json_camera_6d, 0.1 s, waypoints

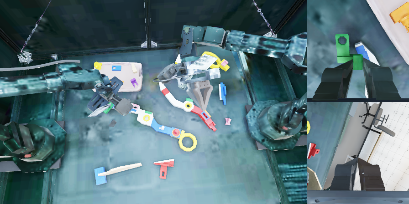R 142 13 561, 18 98 6, 41 -2 -91, 0. L -175 3 783, -1 37 93, 61 -74 30, 15. Camera 795, -1 -37 -93
{"right": {"position": [0.142, 0.013, 0.561], "rotation": [0.895, -0.192, 0.403, 0.408, -0.015, -0.913], "gripper": 0.000}, "left": {"position": [-0.175, 0.003, 0.783], "rotation": [-0.795, -0.566, 0.220, 0.607, -0.737, 0.296], "gripper": 0.015}}

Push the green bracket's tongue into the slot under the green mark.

{"right": {"position": [0.152, 0.032, 0.608], "rotation": [0.659, -0.659, 0.363, 0.620, 0.203, -0.758], "gripper": 0.000}, "left": {"position": [-0.105, -0.029, 0.784], "rotation": [-0.982, 0.178, -0.057, -0.187, -0.915, 0.359], "gripper": 0.000}}
